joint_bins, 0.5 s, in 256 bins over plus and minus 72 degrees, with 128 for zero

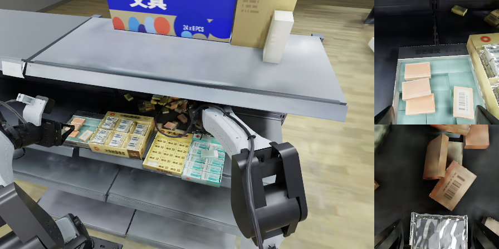R joints 29 105 86 -39 14 21, 428 -41 23, 58 4 -82, 7 -100 0, 63. L joints 53 62 54 -40 44 39, 260 385 96, 84 -3 -54, -4 -100 0, 69. Camera -76 -99 557, 68 16 -72, 23 -97 0

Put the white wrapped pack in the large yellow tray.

128 128 129 126 128 128 162 128 128 128 128 128 128 183
